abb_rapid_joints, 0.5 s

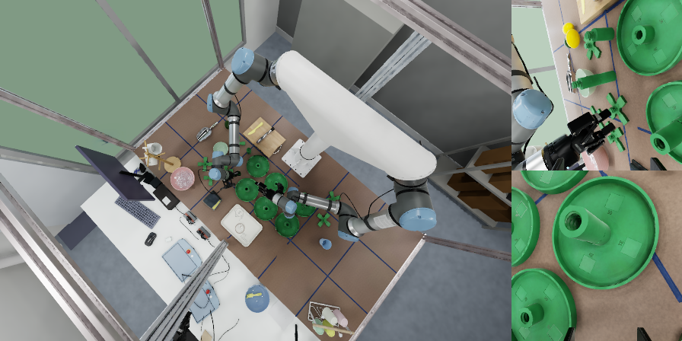R joints 54 -61 87 -92 145 -19, 516 -302 121, -31 20 -93, 80 -47 -37, 67. L joints -33 -138 -75 -165 -114 92, 469 -113 251, 12 -86 -49, 19 50 -84, 88. Camera 554 -51 1503, -13 -12 -98, -67 74 0
T_ROB_R: MoveAbsJ [53.7,-61.5,86.8,-91.5,145.1,-18.6], vmax, fine, tool0;
T_ROB_R: g_MoveTo 67.3;
T_ROB_L: MoveAbsJ [-33.0,-137.6,-75.1,-165.4,-113.7,91.9], vmax, fine, tool0;
T_ROB_L: g_MoveTo 87.8;

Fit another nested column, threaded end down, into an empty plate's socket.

T_ROB_R: MoveAbsJ [52.7,-83.1,122.3,-99.0,125.2,-22.1], vmax, fine, tool0;
T_ROB_R: g_MoveTo 87.8;
T_ROB_L: MoveAbsJ [-36.2,-142.2,-63.0,-203.5,-124.5,49.5], vmax, fine, tool0;
